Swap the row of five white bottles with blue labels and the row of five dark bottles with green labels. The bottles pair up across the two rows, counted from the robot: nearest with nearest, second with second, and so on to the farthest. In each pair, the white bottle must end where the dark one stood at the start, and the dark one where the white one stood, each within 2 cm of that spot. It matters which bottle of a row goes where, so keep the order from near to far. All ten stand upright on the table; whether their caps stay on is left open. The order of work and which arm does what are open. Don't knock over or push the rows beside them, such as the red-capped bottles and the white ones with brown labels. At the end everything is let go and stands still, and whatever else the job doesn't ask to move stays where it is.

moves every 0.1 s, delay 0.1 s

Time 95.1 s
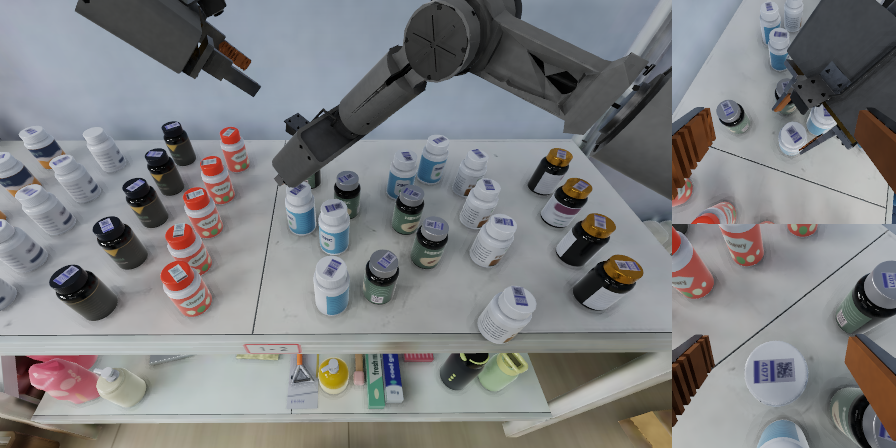C549 R483584347451577542565499576063 L473547346568570522530500405066 E500549

B515489484
B515489483
B515489483
B515489483
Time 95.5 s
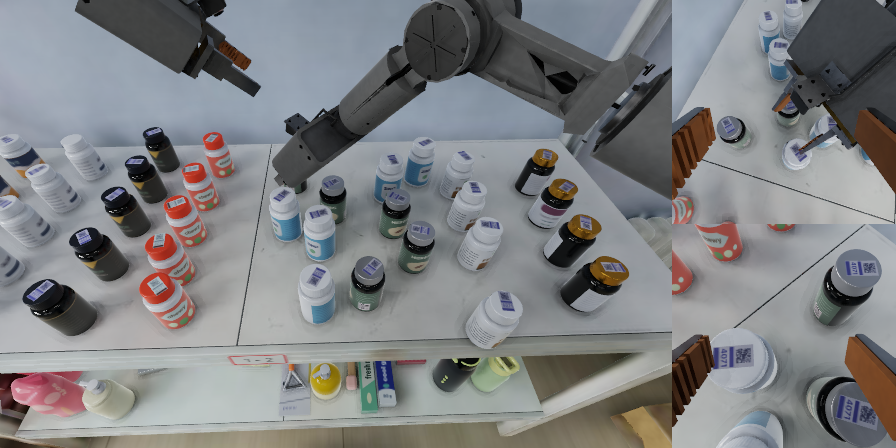C548 R486582351451577542565500576063 L476544350568570522531500405066 E500549

B515489483
B515489483
B515489483
B515488483
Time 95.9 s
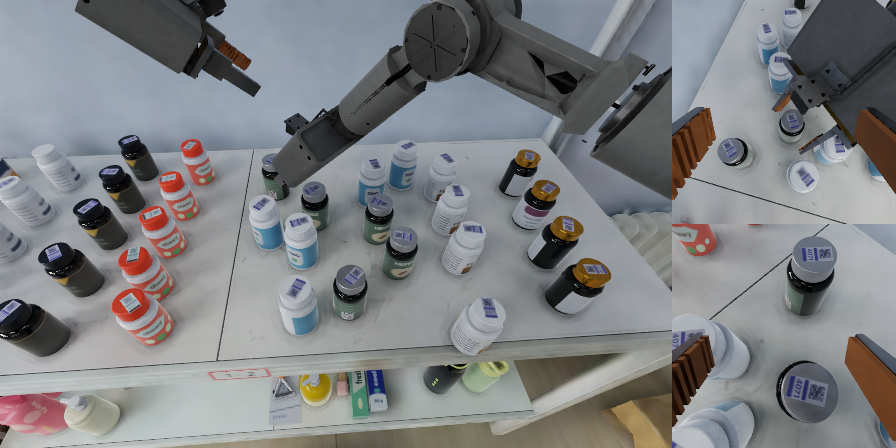C549 R484583352452577542565500576063 L475545351568570521530500405066 E500549

B515488484
B511491488
B507495493
hold
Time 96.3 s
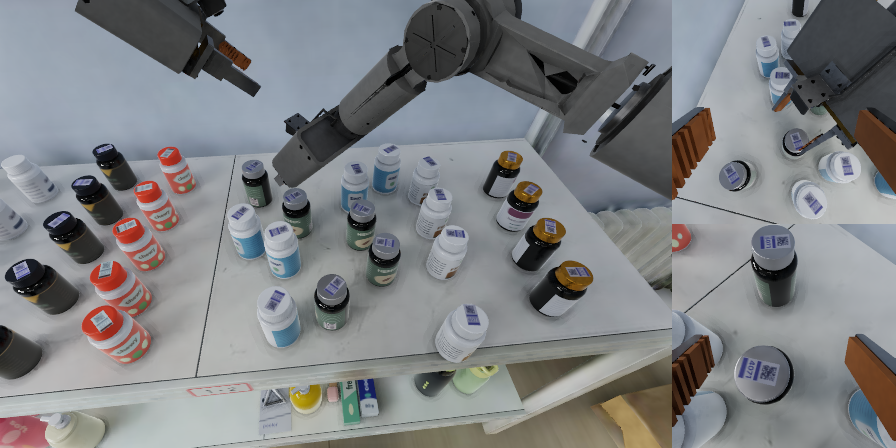C548 R482583352451577541564500577063 L473545351568570523532500405066 E500549

hold
hold
hold
R505500502 L502505499
R510500505 L503510499500501501500
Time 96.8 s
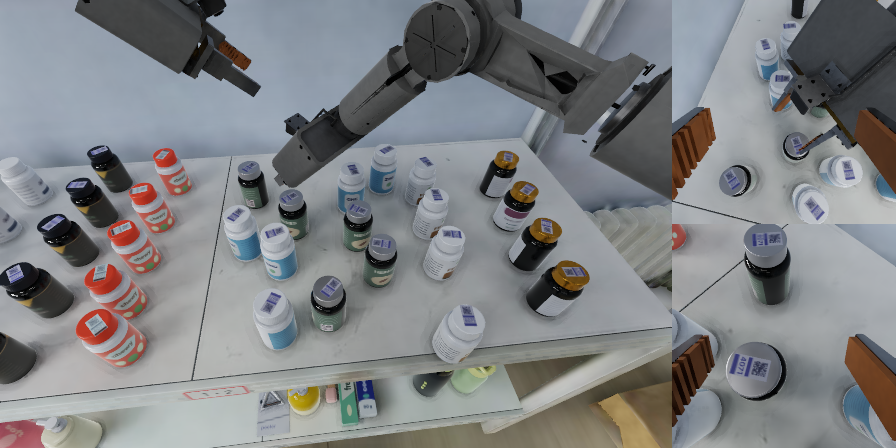C548 R484580350451577541563499577063 L475542348568570523532500405066 E500549

R512501507500499501500 L503513499
R512501507 L503514500500502501500
R512501507 L503514499
R512500506 L503514499499502501500
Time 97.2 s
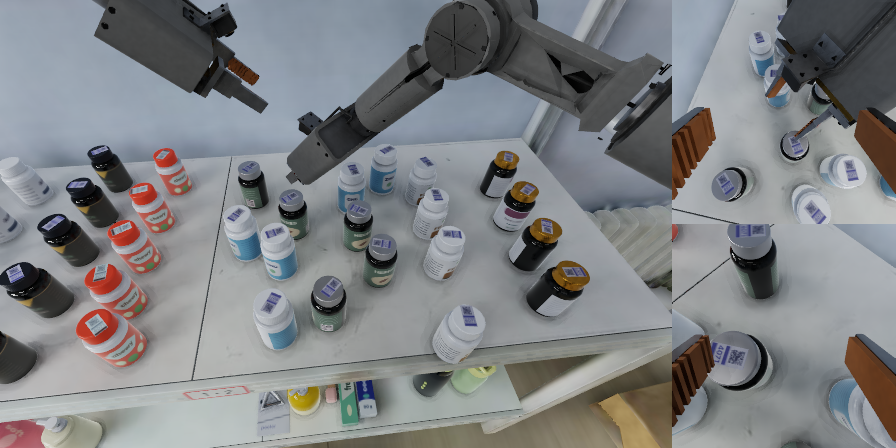C548 R488580352450577540563500578063 L476547348567571521529501404066 E500549

R513500506 L503513499
R513501507 L502513500500502501500
R513501507 L503514499
R512501506 L503513499499502501500
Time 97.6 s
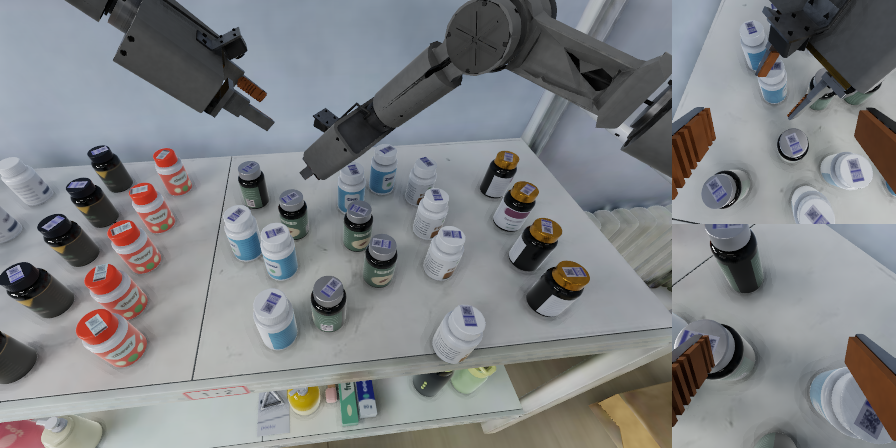C548 R493580355450576540563500578063 L478553347567572519527501404066 E500549

R512501507 L503513499
R512501507 L503513499500502501500
R512501507 L503514499500503501500
R513501507 L503514499
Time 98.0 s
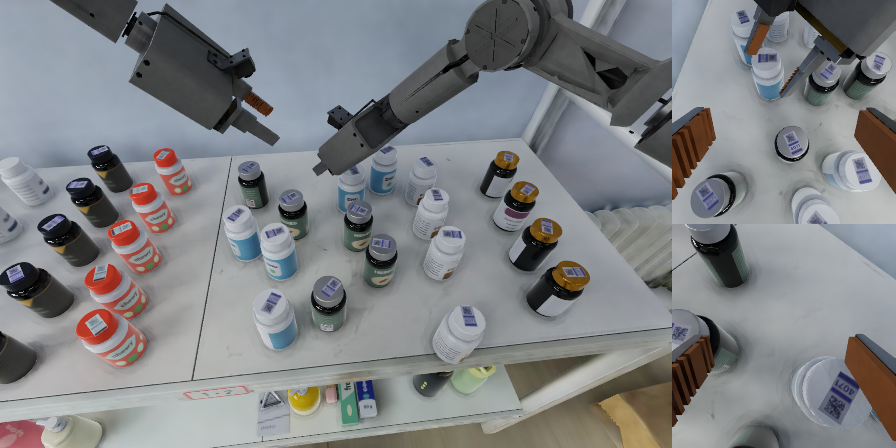C548 R498581358450576541563500578063 L478559347566573516524500403066 E500549

R513500506500500500504 L503514499500502501500
R512500506 L503513499
R512501506 L503513499499502501500
R512501507 L503513499
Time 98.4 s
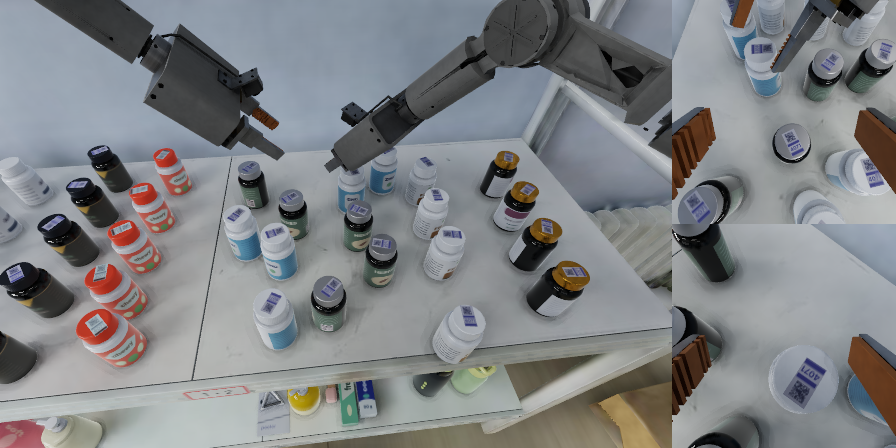C548 R503581360450576541562500578066 L480564347566574515521501402066 E500549

R508501504 L503514499500502501500
R502500501 L503513499
L502508500500501500500
L501507500500502500500
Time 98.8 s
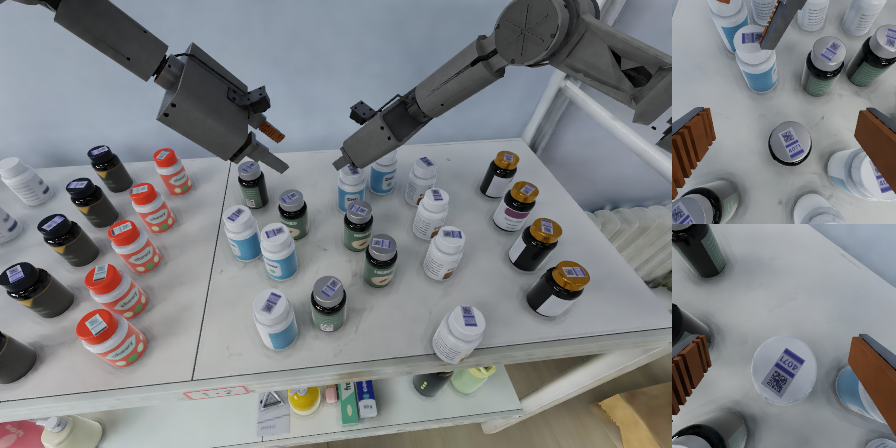C548 R506581362450576540562500578066 L481569346565575513519500402066 E500549

L502509499
L502509499499501501500
L502508500
L502507499500501501500
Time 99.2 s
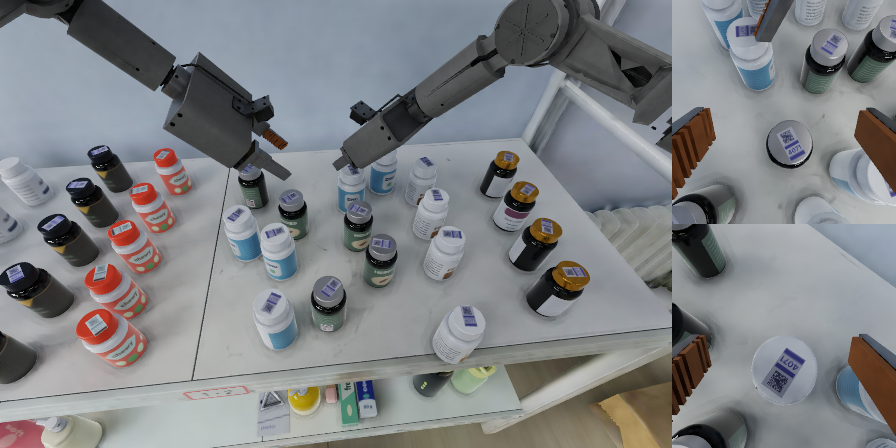C548 R506581362450576540562500578066 L482573346565575511517500401066 E500549

L502507499
L502506500500501500500
L501506500
L501505499500501500500
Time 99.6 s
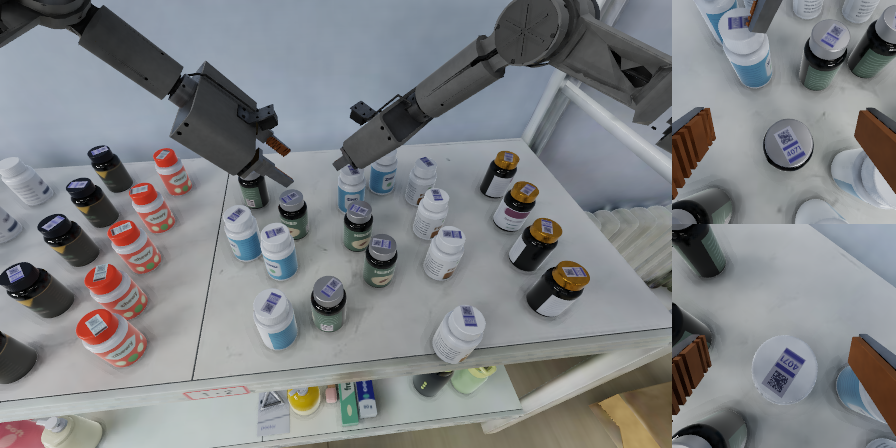C548 R506581361450576540562500578066 L482575346565575510516500401066 E500549

L501505500
L501504500500501501500
L501504500
L501504499
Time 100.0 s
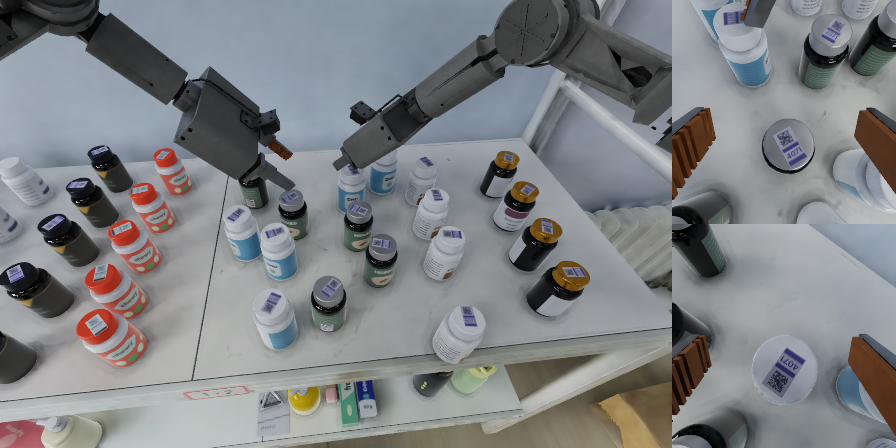C548 R506581361450576540562500578066 L483577346565576510514500401066 E500549

L501503500
L501502500
L501503500500501500500
L500502500
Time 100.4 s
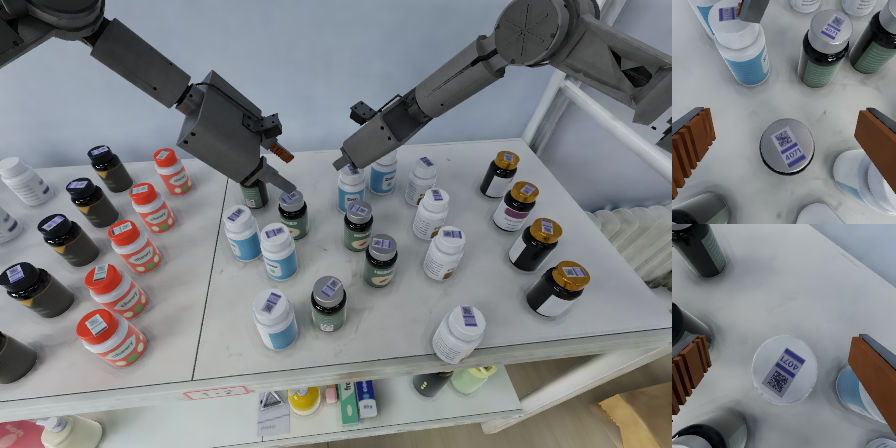C548 R506581361450576540562500578066 L483578346564576509514500401066 E500549

L500502500
L500503500
L501503500
L501502499
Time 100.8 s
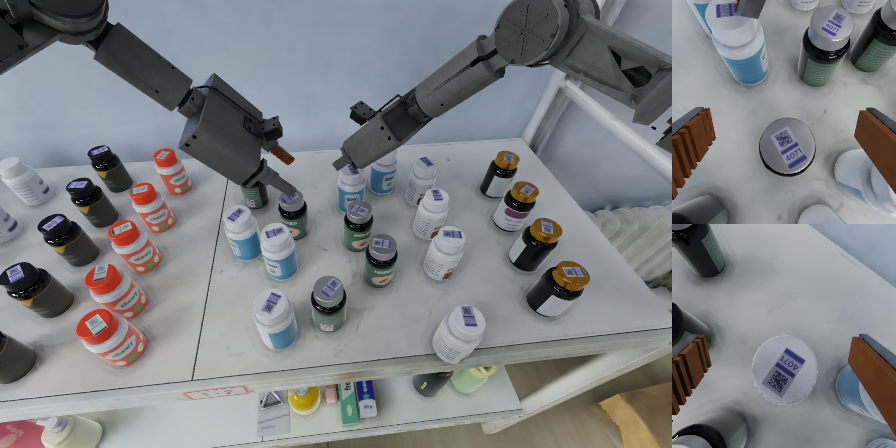C548 R506581361450576540562500578066 L483579346564576509513500401066 E500549

L500502500500501500500
L501503500
L501503500
L501502499
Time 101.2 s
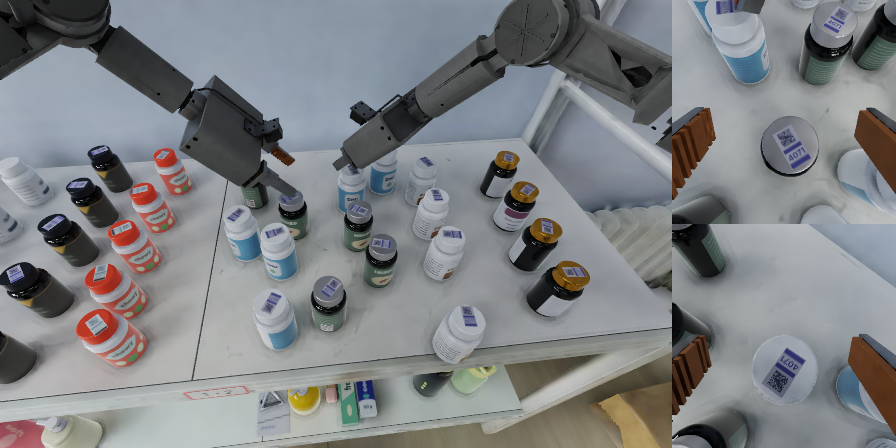C548 R506581361450576540562500578066 L483580346565576509513500401066 E500549

L500502500
L500501500
hold
hold
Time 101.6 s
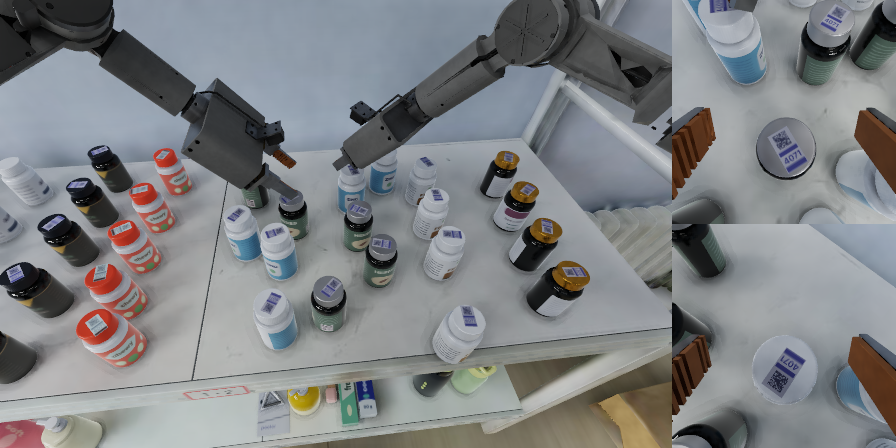C548 R506581361450576540562500578066 L484581346565576508512500401066 E500549

hold
R501503500 L499505500500501501500
R501505501 L498510500
R501509501 L499512499
R500512501 L500513499
R500513501 L500513500
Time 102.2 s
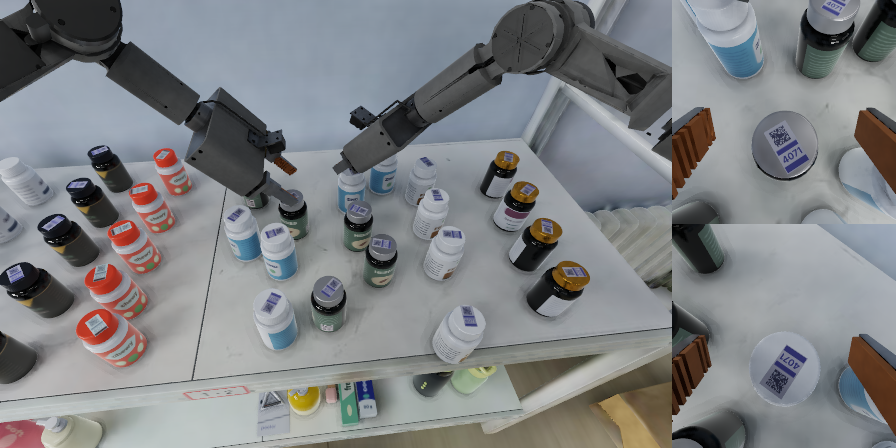C548 R506584362449576540562500578066 L483585345564577508511500401066 E500549

R500513501 L499513500
R501513500 L499514500
R500513500 L500513500
R500514501 L500513500
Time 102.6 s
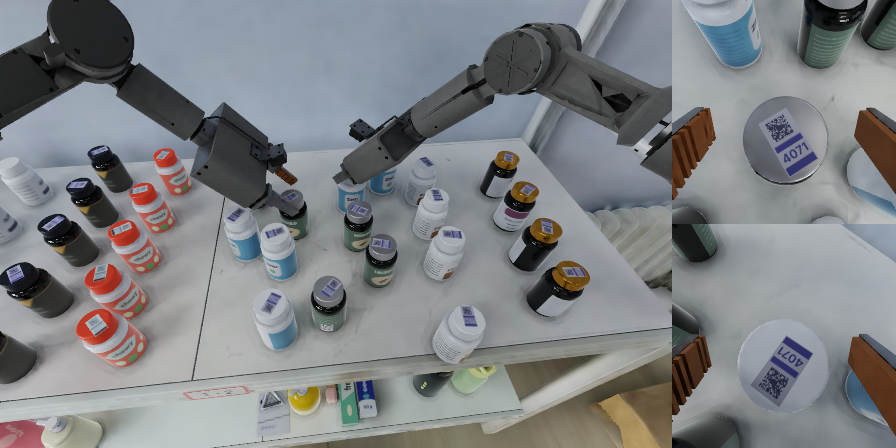C548 R506589362449576540562500578066 L483591345564577508511500401066 E500549

R500514500 L500513500
R501511500 L500512500
R501510500 L500510500
R500506500 L500506500
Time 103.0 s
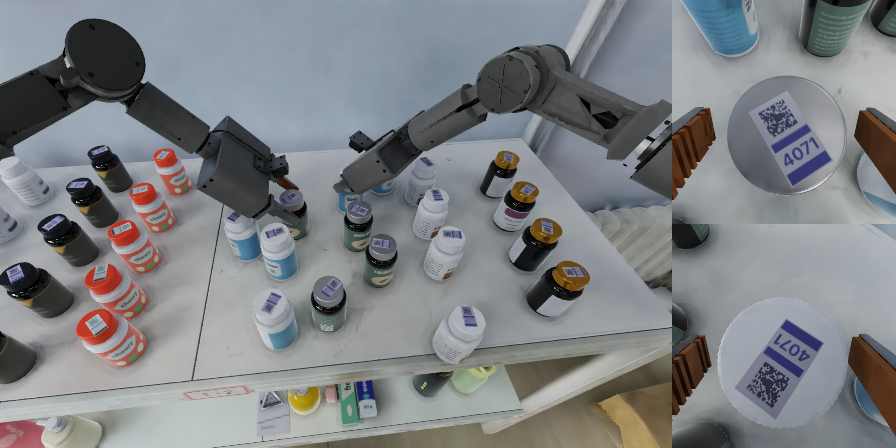C548 R506594362449576540562500578066 L483596346564577508511500401066 E500549

R500503500 L500503500
R500501500500499500471 L500501500500500500471
R500501500500499500471 L500500500500500500471
R500500500500500500489 L500500500500500500489
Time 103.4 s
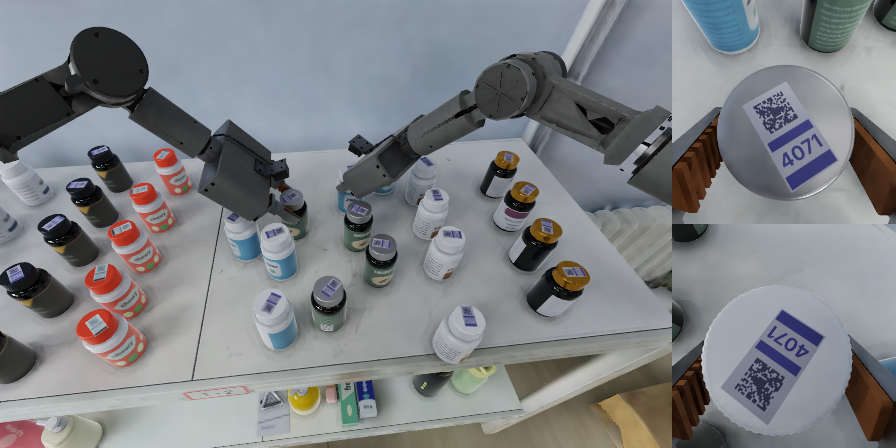C548 R506596362449576540561500579049 L483597346564577508511500401049 E500549

R500500500500500500489 L500500500500500500490
R500500500500500500489 L500500500500500500490
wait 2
R500490500 L500495500
R500481500 L500489500
R508472494 L502482500
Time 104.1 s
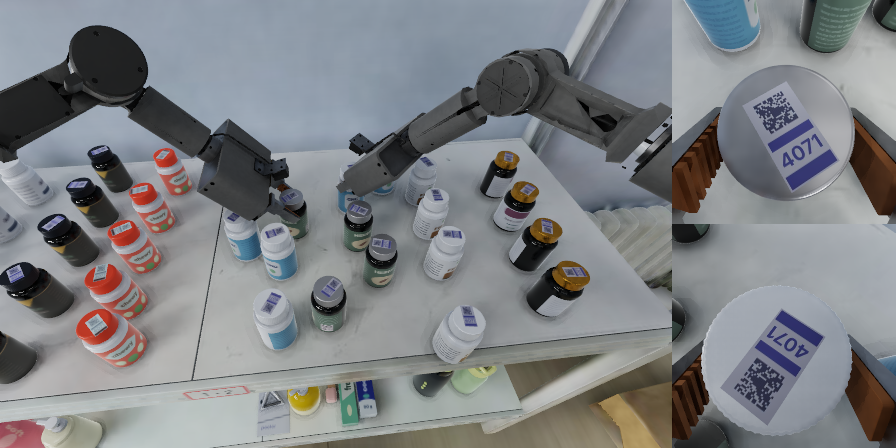C548 R506594362449577540562500579049 L483596346564577508511500401049 E500549

R515467488 L503477501500499500490
R524468484 L509475505500496500490
R529472480 L514475509500494500490
R532474479 L519475511500493500490
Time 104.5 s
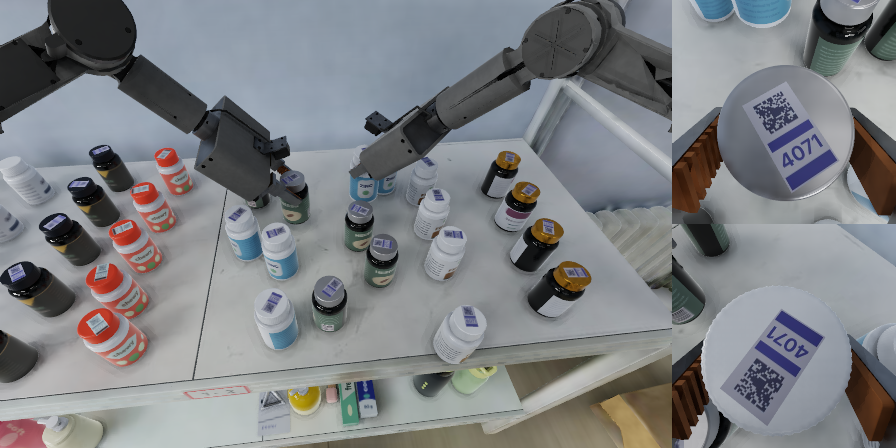C548 R514580354449577539561500579050 L486585348564576511517500401049 E500549

R531474479 L522475513500492500490
R530475479 L523476513501492500490
R529475480 L523476513501492500490
R521482486 L516484508500495500490
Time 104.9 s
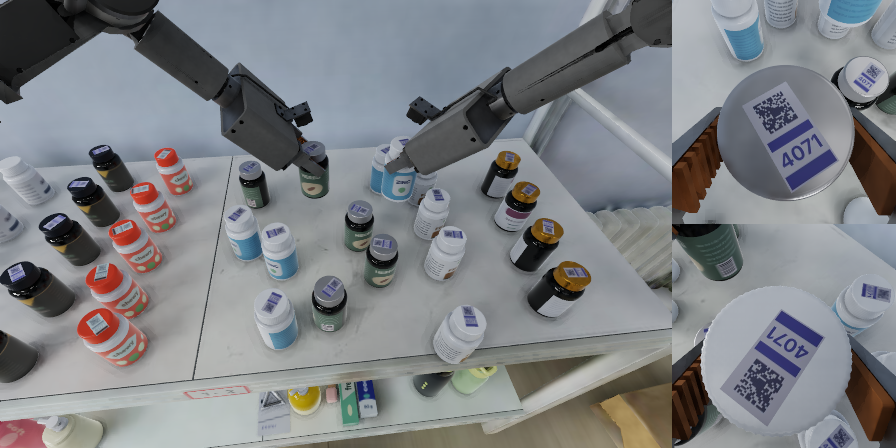C548 R525571346449577539561500579050 L494576353562576518528500404049 E500549

R512489493 L510491503500497500490
R505496497 L504496502
R501499499
hold
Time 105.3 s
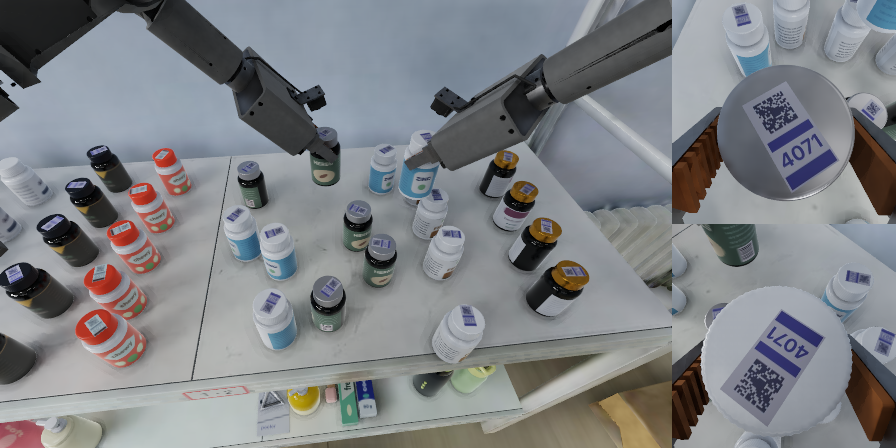C548 R530567343449577540562500579050 L497573355561576520532499405049 E500549

hold
hold
L502504502500497500490
L504508503500495500490
L505510504501493500490
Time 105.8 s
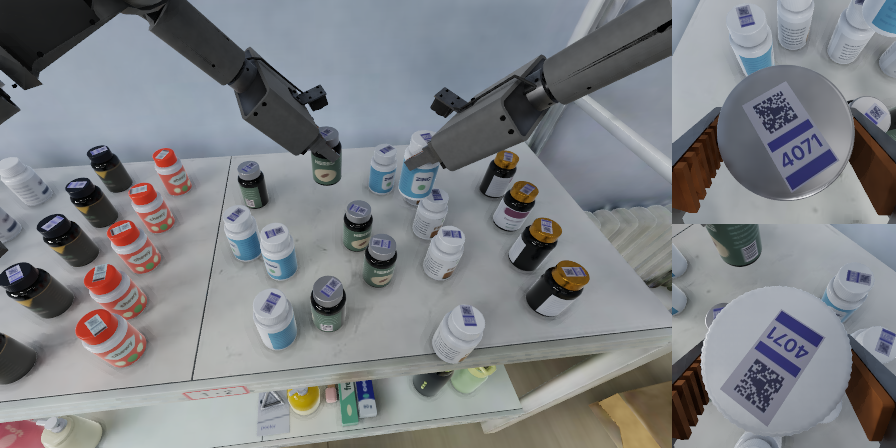C548 R530567343449577540562500579050 L499574355560576523535500406049 E500549

L505510505501492500490
L506510505500492501490
L507510505500492501490
L507511504500493500490
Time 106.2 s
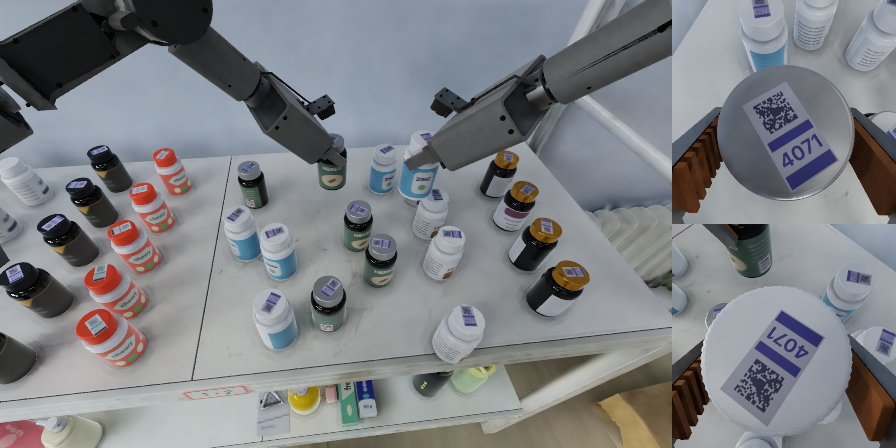C548 R530567343449577540562500579050 L500577358557577530546500411049 E500549

L506511504500492500490
L507510504501492500490
L507510504501493500490
L506511505500493500490
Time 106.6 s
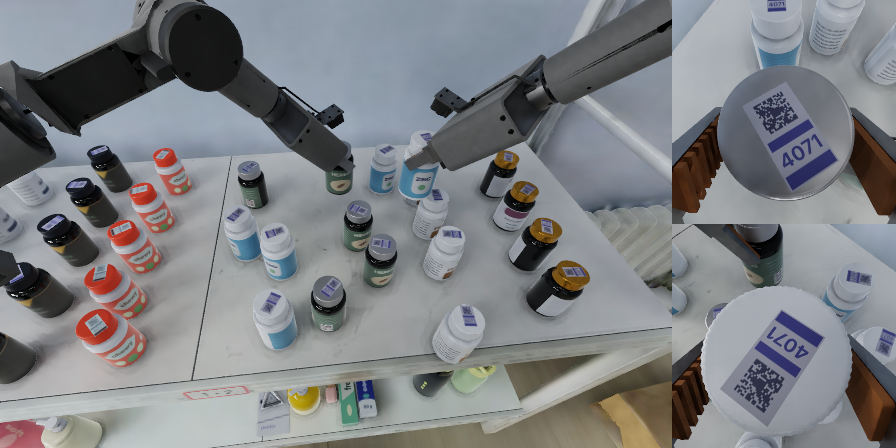C548 R530567343449577540562500579050 L503582359553576537557500418049 E500549

L506511505500492500490
L507511503500492500490
L507511504501493500490
L506512504500494501490
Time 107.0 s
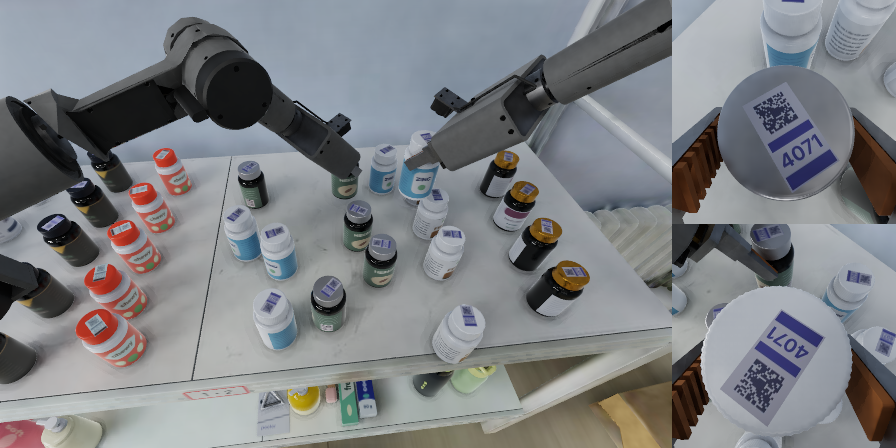C548 R530567343449577540562500579050 L506587361549576543566500425049 E500549

L505512503500494501490
L505512502500495500490
L503512502500496500490
L502512501
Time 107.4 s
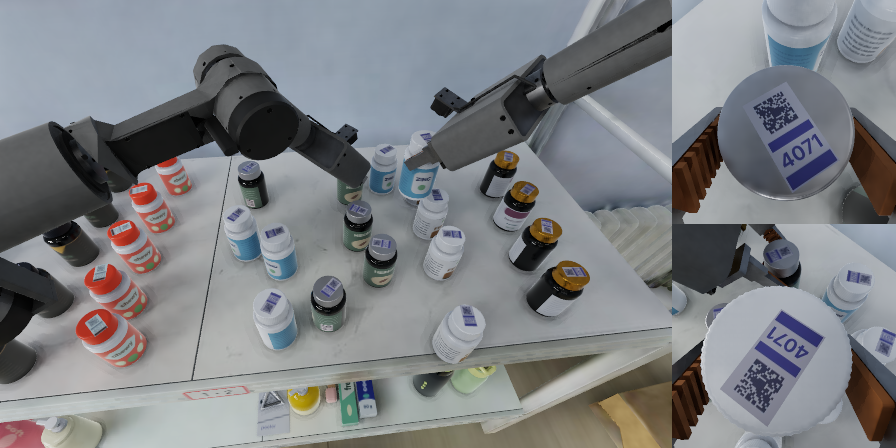C548 R530567343449577540562500579050 L508592363545577546572500430049 E500549

L501512500
L500510500
L500507500
L500503500500500500514
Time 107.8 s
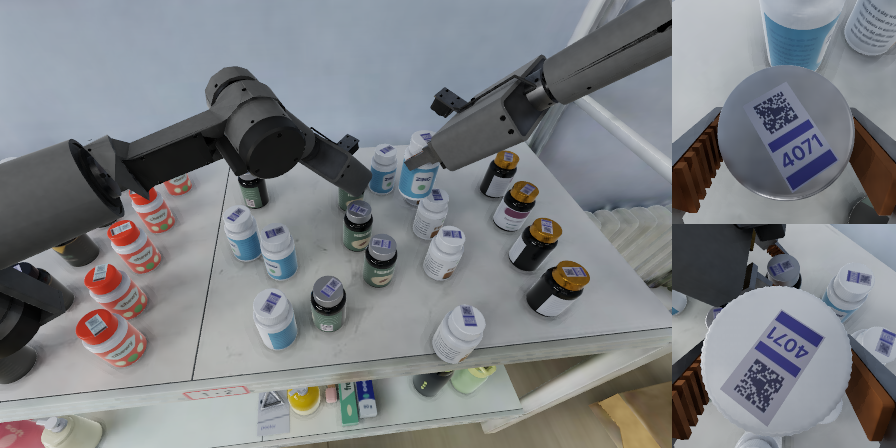C548 R530567343449577540562500579050 L509596363544577547573500431049 E500549

L500501500500500500514
L500500500500500500506
hold
hold
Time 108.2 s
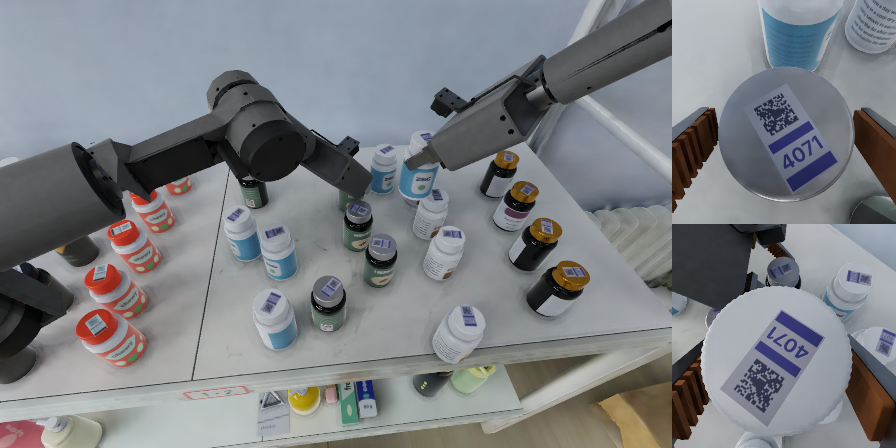C548 R530567343449577540562500579050 L509597363544577547573500431062 E500549

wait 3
L500490500
L500481500
L497469501
L495460501
L483463505501501499500
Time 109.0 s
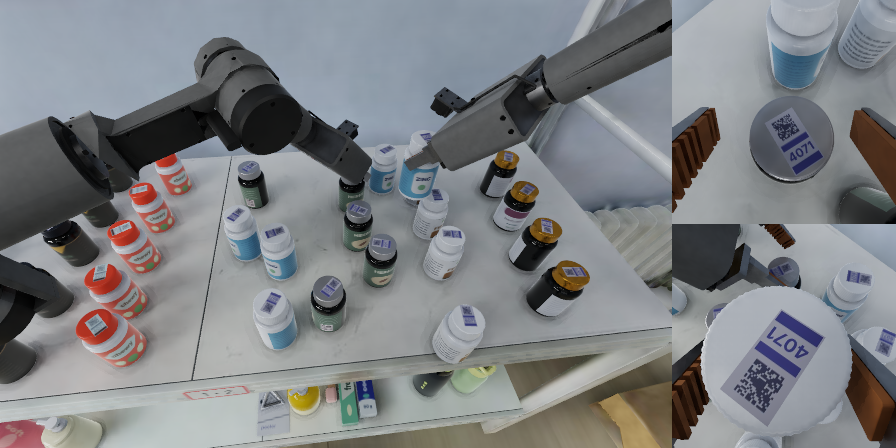C548 R530567343449577540562500579050 L507587363544577547573500431062 E500549

L472469508501502499500
L464473512501502499500
L465474511501502499500
L464475511501502499500
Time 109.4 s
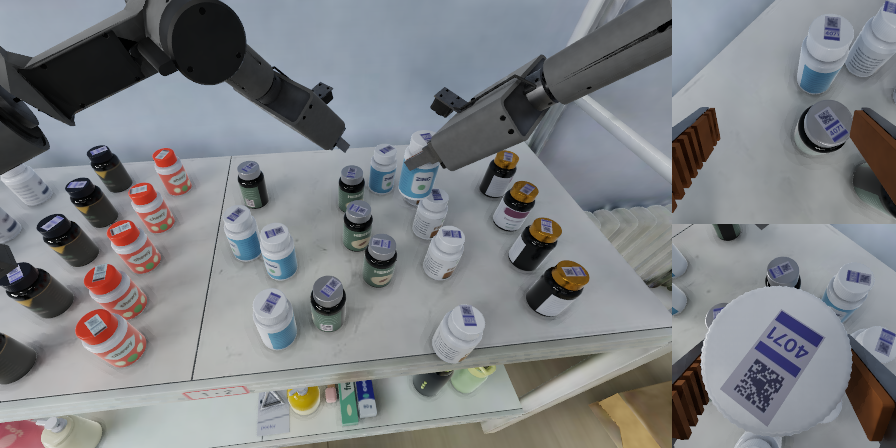C548 R530567343449577540562500579050 L495573367547575546570500428062 E500549

L464474511
L464474510500502499500
L465475510501502498500
L469477509501501498505
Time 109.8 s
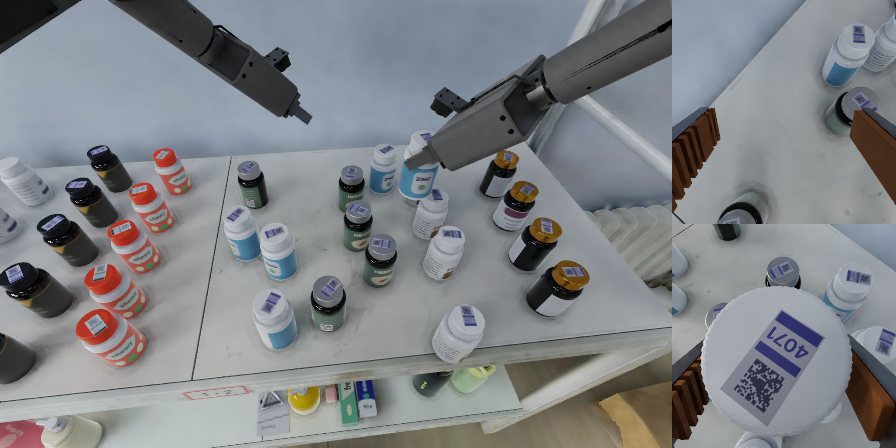C548 R530567343449577540562500579050 L482564370549574545567501426062 E500549

L472480508500501499505
L485489504
L496497501
hold
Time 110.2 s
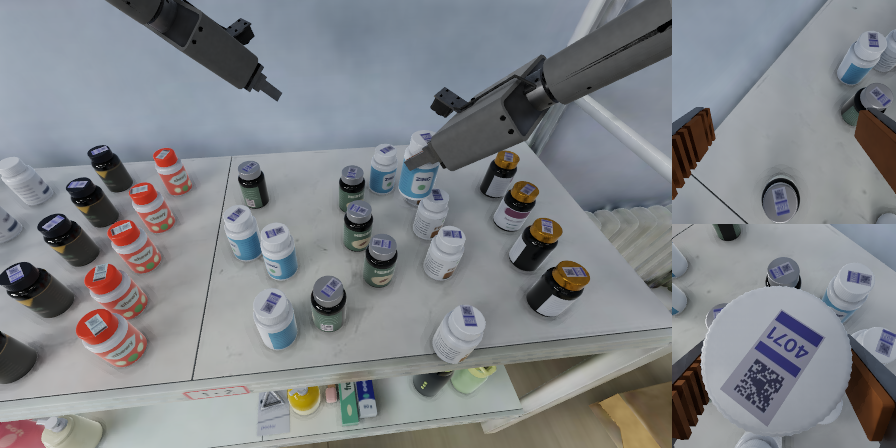C548 R530567343449577540562500579050 L472557373551573545567500426066 E500549

hold
R495499501
R490498501
R486498500
R486498500
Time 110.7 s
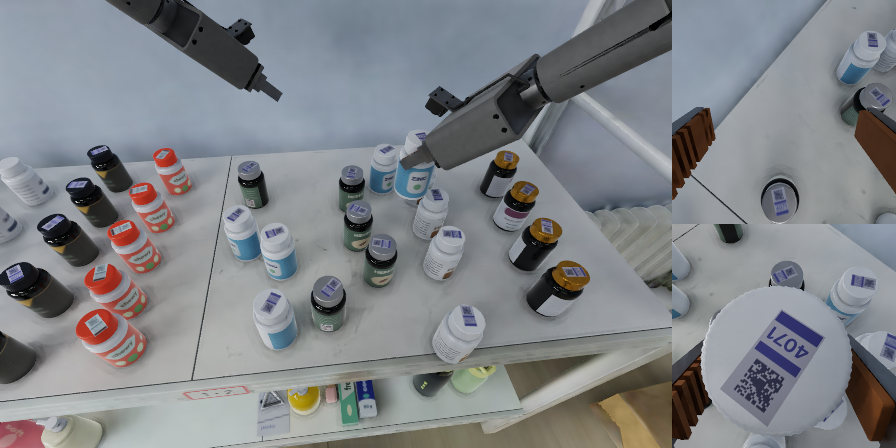C548 R526567343449577539562500579050 L472557373551573545567500426066 E500549

R486498500
R486498500500499500490
R486499500
R486500501500499500490
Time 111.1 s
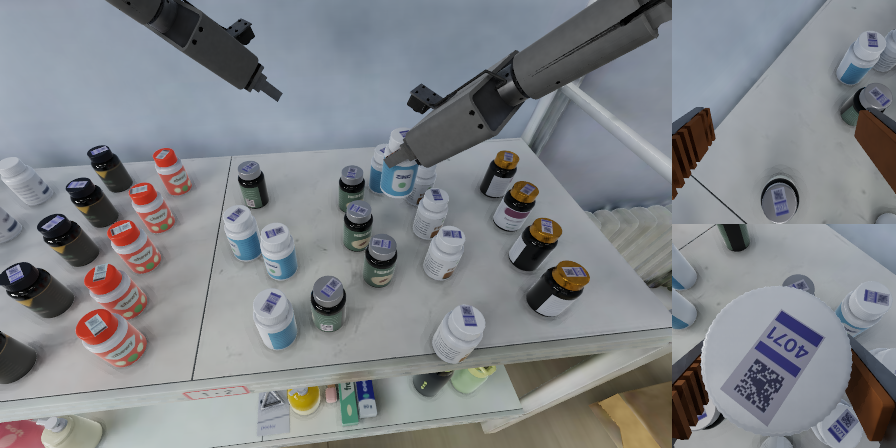C548 R521566343449577539561500579050 L472557373551573545567500426066 E500549

R486500501
R486500500500499500490
R485500500
R485501501500499500490
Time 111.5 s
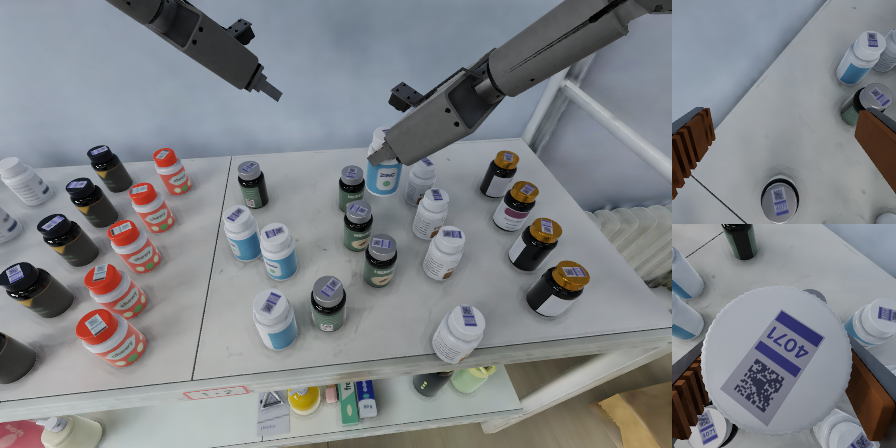C548 R516566344449577539561500580050 L472557373551573545567500426066 E500549

R486501500
R486501500500499500490
R486502500
R486503500500499500490
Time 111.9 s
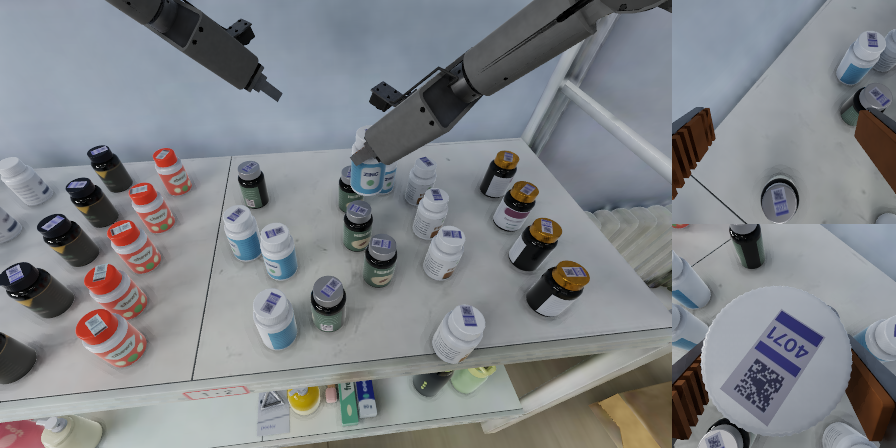C548 R510566344448577538560500580050 L472557373551573545567500426066 E500549

R486503500
R486503501500499499490
R486503501
R486504500500499500490
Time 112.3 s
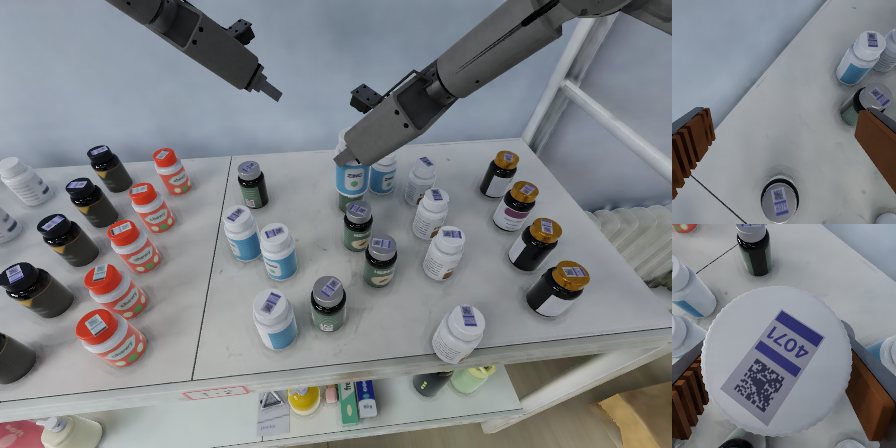C548 R504567345448577538559500581050 L472557373551573545567500426066 E500549

R486505500
R486505500500499500490
R487505500
R487505500
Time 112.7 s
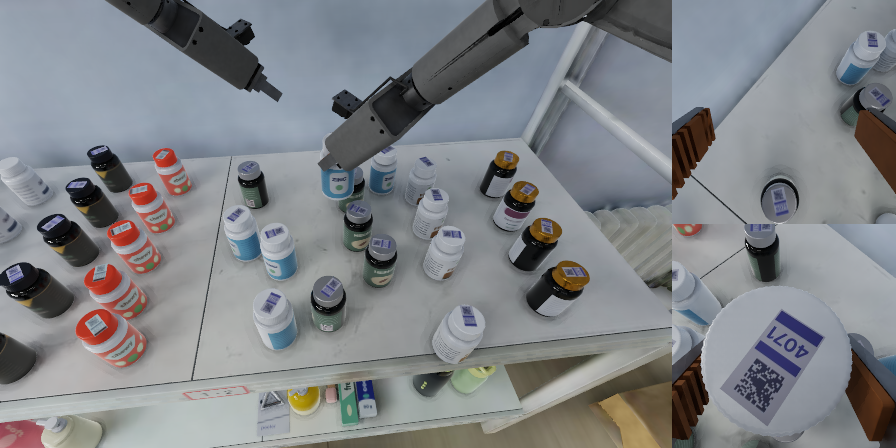C548 R499569345448577537558500581050 L472557373551573545567500426066 E500549

R487506500500499500490
R487507500
R488507500500499500490
R488508500
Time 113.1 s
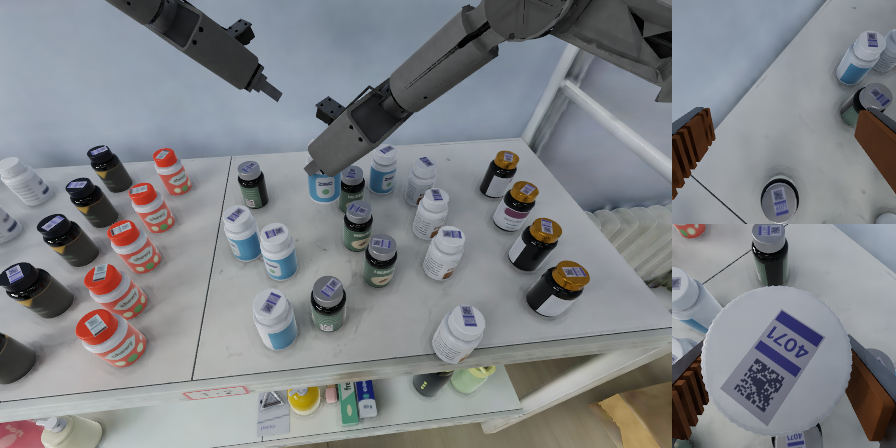C548 R494572345447577537557500582050 L472557373551573545567500426066 E500549

R488508500
R489508500500499500490
R489509500
R490510500
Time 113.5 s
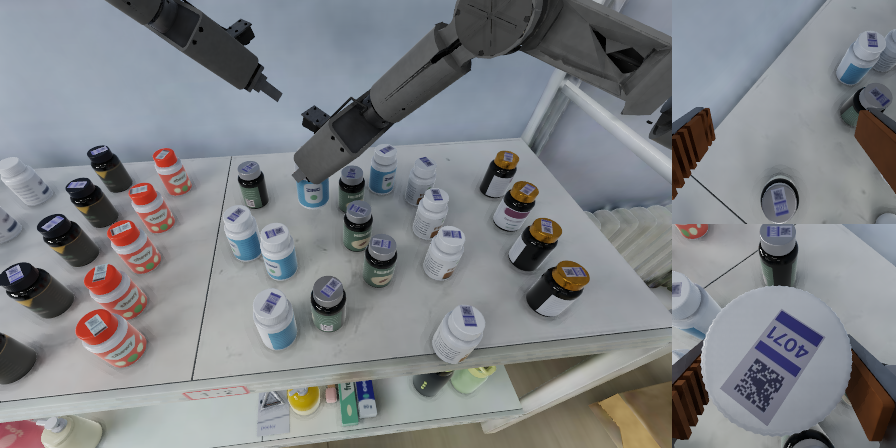C548 R489575345447577536557500582050 L472557373551573545567500426066 E500549

R490511500500499500490
R491511500
R492511500
R492512500
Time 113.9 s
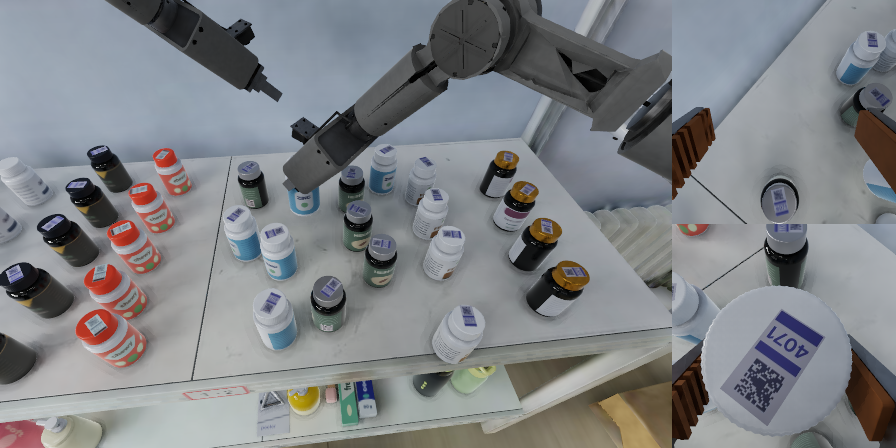C548 R485580346447577536556500583050 L472557373551573545567500426066 E500549

R493512500
R494512500500499500490
R495513500
R496514499
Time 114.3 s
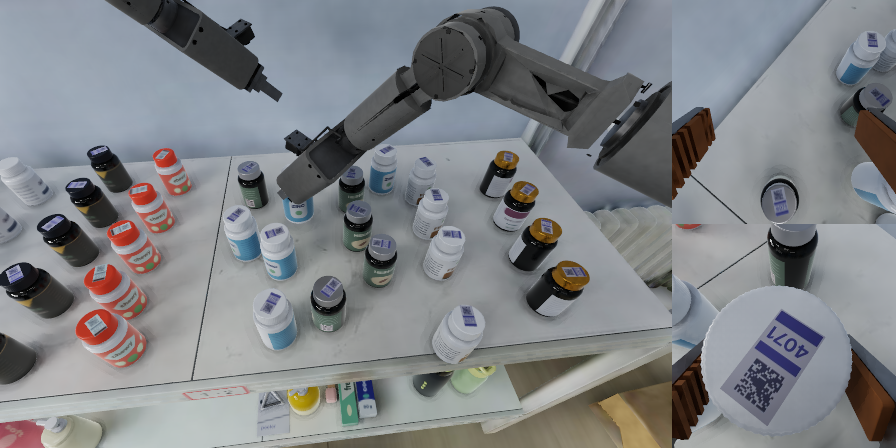C548 R483585346447577535556500583050 L472557373551573545567500426066 E500549

R497513500
R497513500
R498514500
R499514500
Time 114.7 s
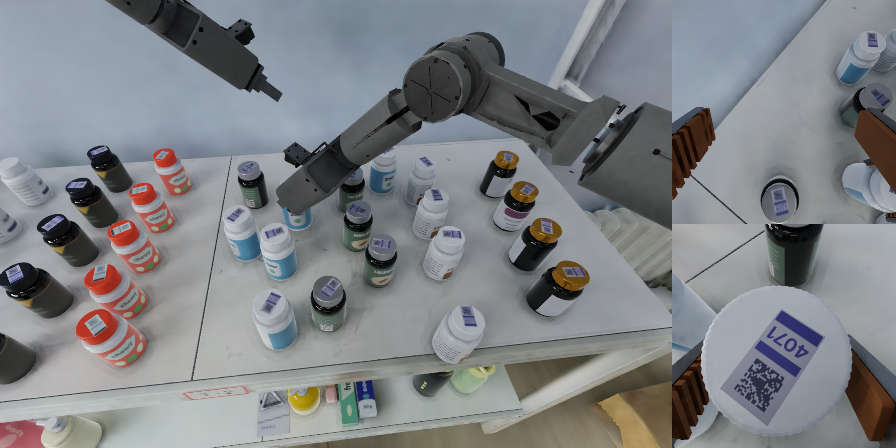C548 R482591346447577536556500583050 L472557373551573545567500426066 E500549

R500512499
R500510499
R500507500
R500504500
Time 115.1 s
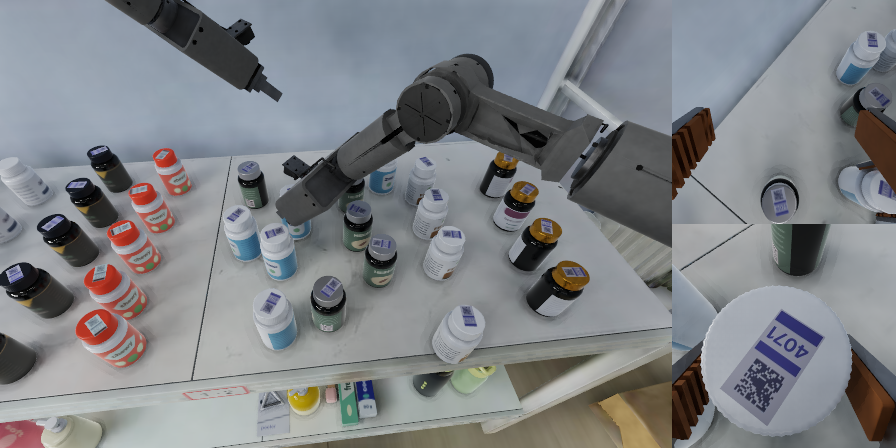C548 R481595346446577535555500583050 L472557373551573545567500426066 E500549

R500501500500499500514
R500500500500500500513
R500500500500500500505
hold
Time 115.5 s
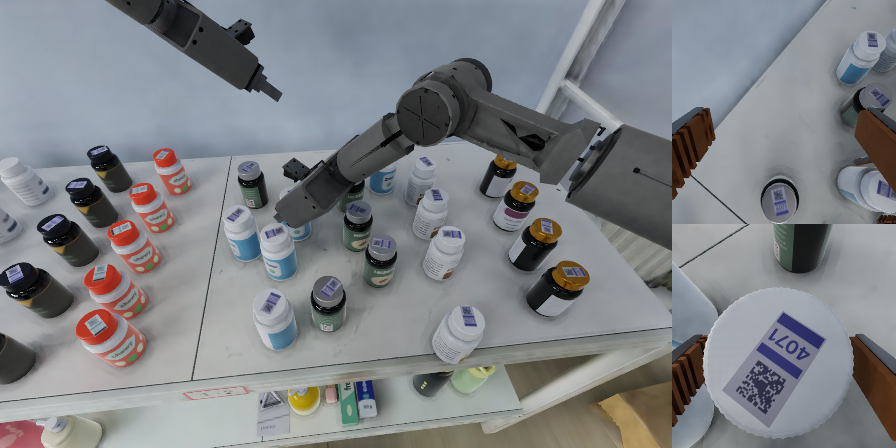C548 R481596345446577535555500584062 L472557373551573545567500426066 E500549

hold
hold
R500497500
R500494500
R500481500
